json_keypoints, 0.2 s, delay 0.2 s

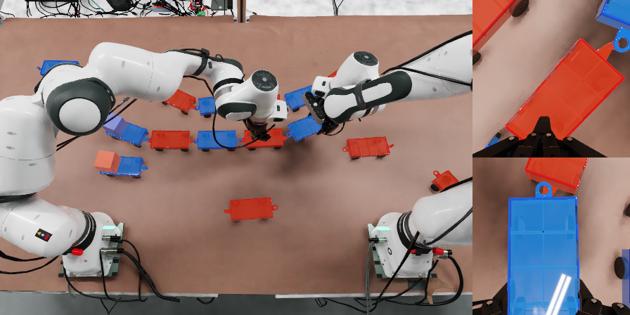R 403 -274 48, -9 19 -98, 91 41 -1, 72. L 351 -41 58, -2 2 -100, -73 -69 0, 0. Camera -93 17 1041, 34 1 -94, 0 -100 -1
{"right": {"points": [414.3, -297.2, 165.5, 361.3, -293.4, 48.5, 445.3, -255.6, 47.9]}, "left": {"points": [352.5, -42.5, 177.7, 343.3, -47.5, 57.7, 357.9, -33.7, 57.7]}}

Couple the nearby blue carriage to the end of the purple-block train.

{"right": {"points": [415.5, -296.1, 159.1, 380.7, -284.0, 41.9, 428.5, -262.5, 41.7]}, "left": {"points": [353.3, -44.2, 164.7, 346.1, -51.2, 44.7, 360.6, -37.5, 44.7]}}
